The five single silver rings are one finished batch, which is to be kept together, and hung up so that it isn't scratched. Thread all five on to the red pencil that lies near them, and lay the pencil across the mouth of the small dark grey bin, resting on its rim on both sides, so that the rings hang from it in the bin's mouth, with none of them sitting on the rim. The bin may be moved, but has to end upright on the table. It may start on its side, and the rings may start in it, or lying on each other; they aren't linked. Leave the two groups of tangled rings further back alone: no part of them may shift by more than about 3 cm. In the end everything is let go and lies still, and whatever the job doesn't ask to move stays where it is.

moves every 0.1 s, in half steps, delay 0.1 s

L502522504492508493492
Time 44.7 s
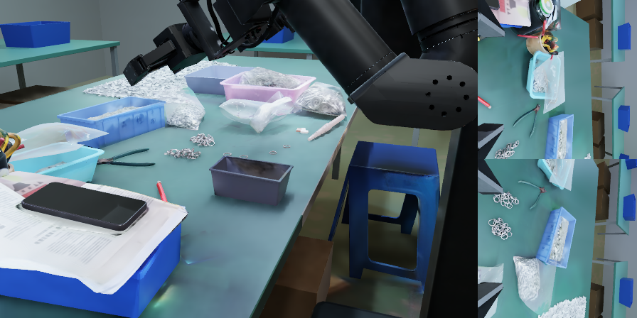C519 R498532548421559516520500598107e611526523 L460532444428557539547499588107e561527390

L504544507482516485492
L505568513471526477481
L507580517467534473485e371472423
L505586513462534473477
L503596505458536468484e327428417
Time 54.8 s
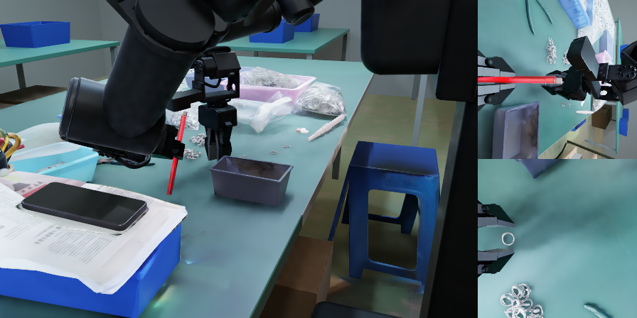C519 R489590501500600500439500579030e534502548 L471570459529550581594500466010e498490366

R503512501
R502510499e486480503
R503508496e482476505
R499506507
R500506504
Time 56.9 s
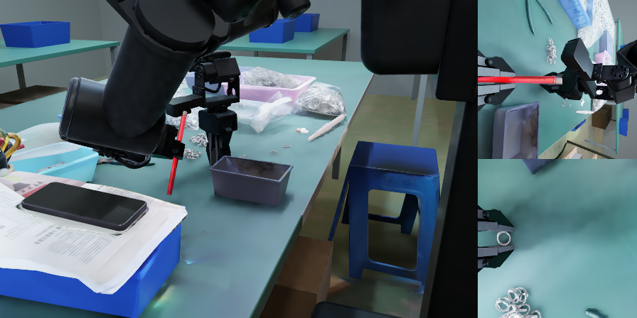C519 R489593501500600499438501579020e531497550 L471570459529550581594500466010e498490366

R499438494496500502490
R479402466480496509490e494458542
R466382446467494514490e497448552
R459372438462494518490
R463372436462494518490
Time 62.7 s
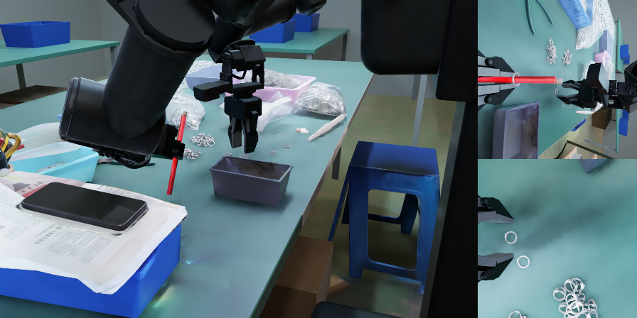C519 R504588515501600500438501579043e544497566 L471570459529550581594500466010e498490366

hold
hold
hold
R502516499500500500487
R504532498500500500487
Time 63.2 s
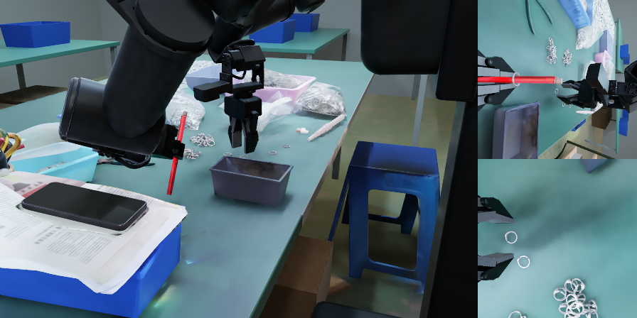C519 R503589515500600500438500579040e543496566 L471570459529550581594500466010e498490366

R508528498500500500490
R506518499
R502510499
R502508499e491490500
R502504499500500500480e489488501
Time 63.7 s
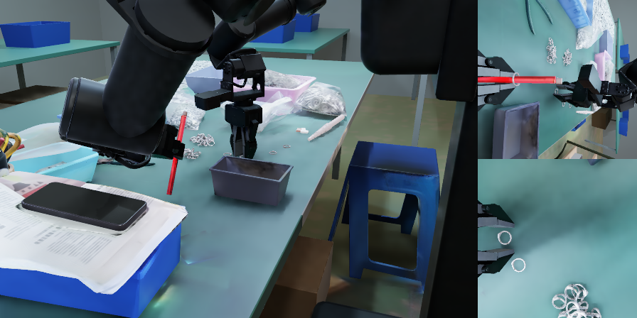C519 R504593514500600499438500579030e543497565 L471570459529550581594500466010e498490366

R501502502500500500480
R500502504502500499485
R500502504502500499492
R500502504502500499492
R500502504501500502492
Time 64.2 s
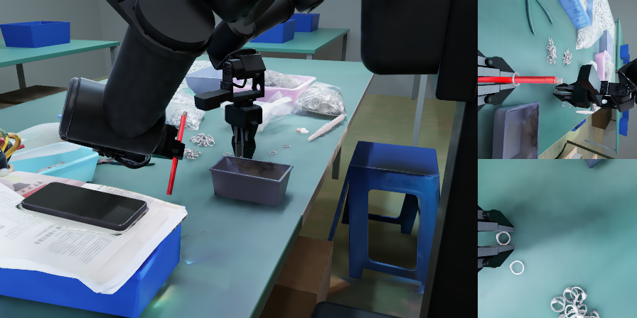C519 R504593514501600499438501579019e542495566 L471570459529550581594500466010e498490366

R497472499
R494444494498500501490
R468418458483498507490
R448408430474496512490
R441402414469496515490
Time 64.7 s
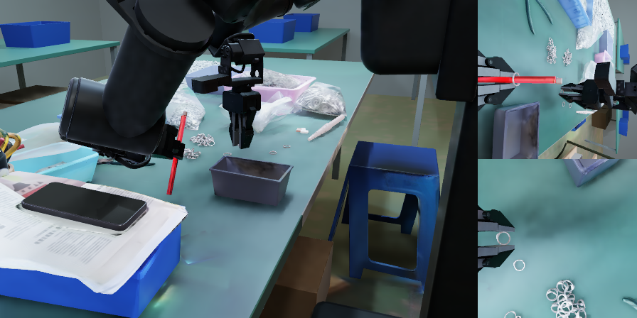C519 R500579507497599490437506578019e541492567 L471570459529550581594500466010e498490366

R440402412469496515490
R441402414468494513490
R440402412468494513490
R440404415471496514490
R443406413471496514490
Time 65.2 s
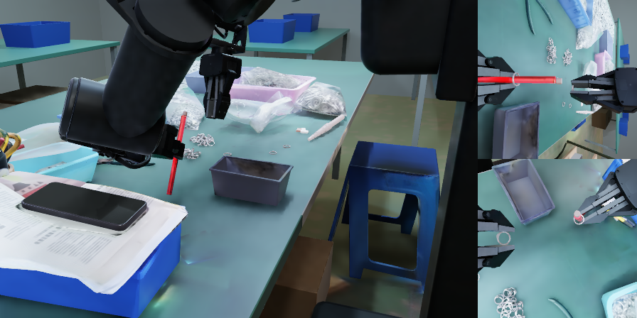C519 R485556485488592464433519572019e535488565 L471570459529550581594500466010e498490366

R448438417478496510490
R451472424486498508490
R469500444493498504490
R483514464
R496514484
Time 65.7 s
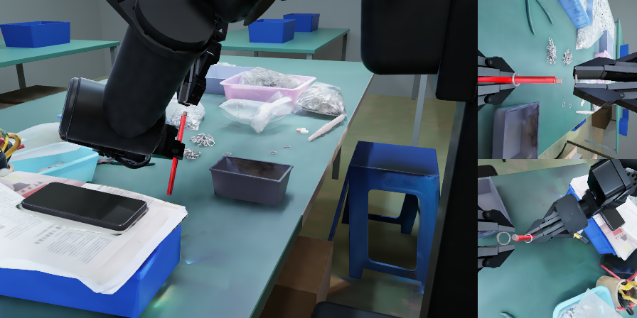C519 R475548470483587453430523568019e529487559 L471570459529550581594500466010e498490366

R502506492
hold
hold
R499502494
R498506492
R497508490
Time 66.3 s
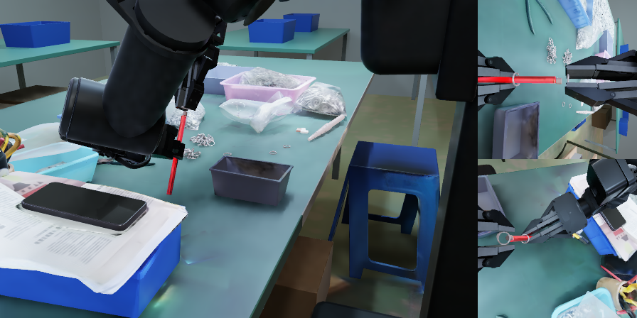C519 R475550469483587453430523568019e528487557 L471570459529550581594500466010e498490366

R498510492
R501510493
R501512493
R500512491
R500512491
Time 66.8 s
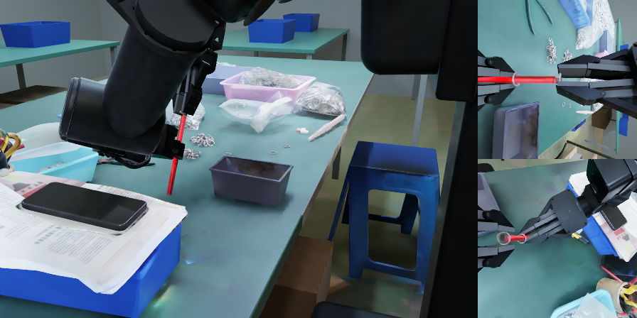C519 R474552467483587453430523568019e528488555 L471570459529550581594500466010e498490366

R501510493
R501510493
R500506496
hold
hold
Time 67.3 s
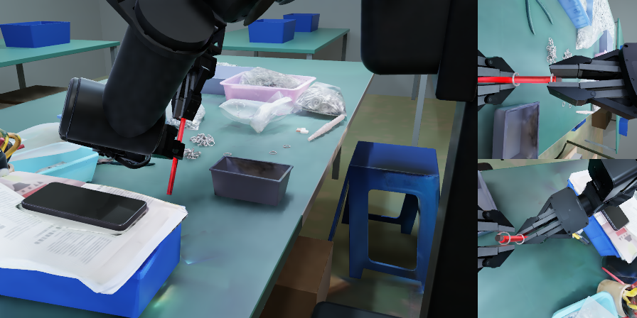C519 R474554466483587453430523568019e527489554 L471570459529550581594500466010e498490366

hold
R499508494
R497516490
R498522488
R499524487
R501516490499500498519
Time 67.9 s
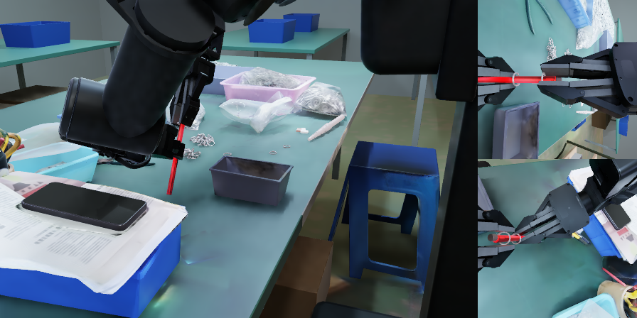C519 R473557464483587453430523568019e527490553 L471570459529550581594500466010e498490366

R502510495499500498519
R522518520500500500520
R547528540500500500510
R558546577511502494507
R555554600522504490500
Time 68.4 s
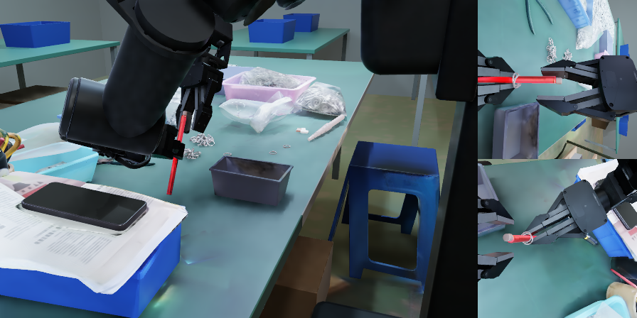C519 R478563469484587454431523568041e531492556 L471570459529550581594500466010e498490366

R545560615530504488500
R538560619532504487500e523506522
R531558622533506486500e518506515
R530558621533508486500
R528556614532506487500
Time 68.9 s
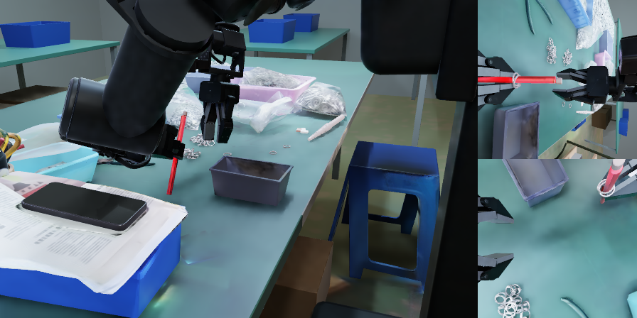C519 R488577498492597479435511576043e537493563 L471570459529550581594500466010e498490366

R528554610531504485500
R518540583524504489500
R513526557517502493500
R507510526508500498500
R500502509
